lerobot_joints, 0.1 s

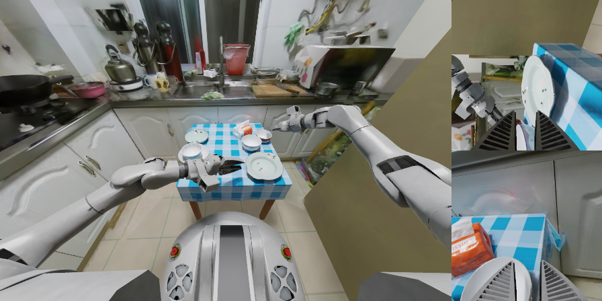R joints -8 -47 -27 -78 63 -54 6, 761 -276 75, 71 34 -62, 27 -94 -21, 35. L joints 59 58 15 -130 38 -24 -22, 420 -37 104, 41 -85 -33, -14 30 -94, 27. Base. Head 0 42. Camera 41 25 535, 74 0 -67, 1 -100 1
{"right_j1.pos": -7.8, "right_j2.pos": -47.1, "right_j3.pos": -26.9, "right_j4.pos": -78.1, "right_j5.pos": 62.5, "right_j6.pos": -54.3, "right_j7.pos": 6.3, "right_grip.pos": 29, "left_j1.pos": 58.7, "left_j2.pos": 58.3, "left_j3.pos": 14.6, "left_j4.pos": -129.5, "left_j5.pos": 37.7, "left_j6.pos": -24.0, "left_j7.pos": -22.5, "left_grip.pos": 22, "forward.pos": 0.0, "left.pos": 0.0, "turn_left.pos": 0.0, "pan.pos": 0.0, "tilt.pos": 42.4}

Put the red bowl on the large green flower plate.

{"right_j1.pos": -9.0, "right_j2.pos": -46.4, "right_j3.pos": -27.6, "right_j4.pos": -77.4, "right_j5.pos": 61.7, "right_j6.pos": -52.3, "right_j7.pos": 6.5, "right_grip.pos": 30, "left_j1.pos": 58.7, "left_j2.pos": 58.3, "left_j3.pos": 14.6, "left_j4.pos": -129.5, "left_j5.pos": 37.7, "left_j6.pos": -24.0, "left_j7.pos": -22.5, "left_grip.pos": 23, "forward.pos": -0.1, "left.pos": -0.2, "turn_left.pos": 0.0, "pan.pos": 0.0, "tilt.pos": 42.3}
